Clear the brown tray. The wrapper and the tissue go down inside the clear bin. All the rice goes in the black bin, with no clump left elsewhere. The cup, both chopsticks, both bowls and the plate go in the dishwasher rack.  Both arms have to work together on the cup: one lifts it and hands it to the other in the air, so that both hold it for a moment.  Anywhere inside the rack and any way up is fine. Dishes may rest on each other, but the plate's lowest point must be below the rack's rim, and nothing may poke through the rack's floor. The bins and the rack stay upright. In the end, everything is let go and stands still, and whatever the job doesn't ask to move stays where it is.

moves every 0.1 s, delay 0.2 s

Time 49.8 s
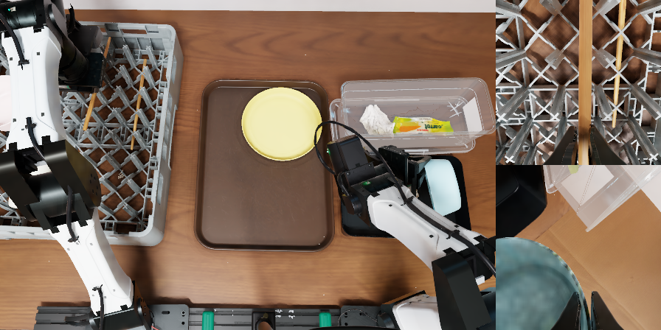C571 R591693313588525542485432572006 L423687353500599512600500499007

L500495499
L500496499
hold
hold
L500502500
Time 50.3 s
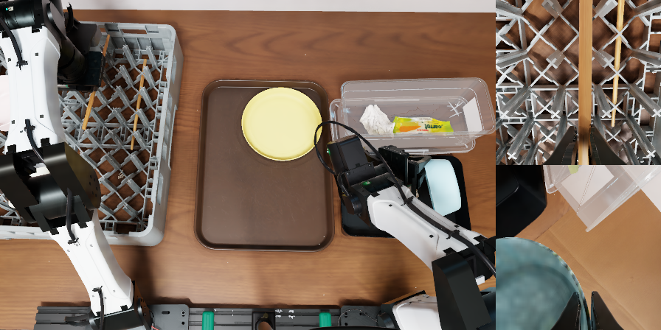C571 R591693313588525542485432572006 L423685353500599514600500499007

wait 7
R499497500499501506495 L500508501
R499494500498501513495 L500514502
R497486505501501526495 L499530505
R495480509505502536495 L500541505498499500494
R488481510505502542495 L501546504
R480486511503501545495 L502548503497499500494
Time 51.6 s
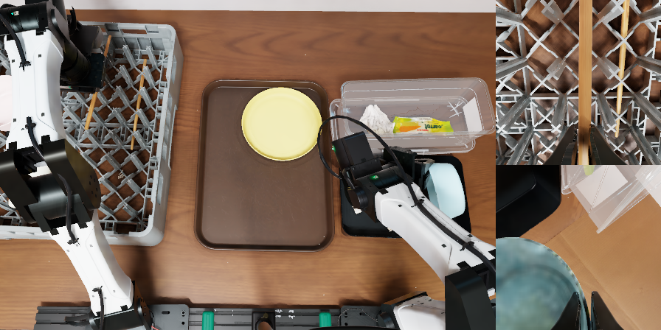C571 R592689311583542538497436577006 L422692355499599516600501499007

R468493513503501547495 L502543502497499500494
R460495513503501548495 L503538499495499500494
R455496513504502549495 L503531498495499500494
R453495512503503549495 L502528498495499500494
R452494511502504549495 L502524497495499500494
